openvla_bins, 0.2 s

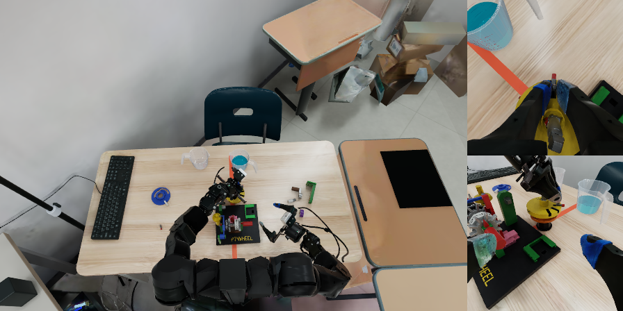R 138 237 1144, -77 -46 45, 63 -68 38, 91. L 30 137 1250, 47 -3 88, 70 62 -35, 6. Camera 1242, -2 -50 -87

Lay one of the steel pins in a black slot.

128 128 128 128 128 128 255 126 128 128 128 128 128 0
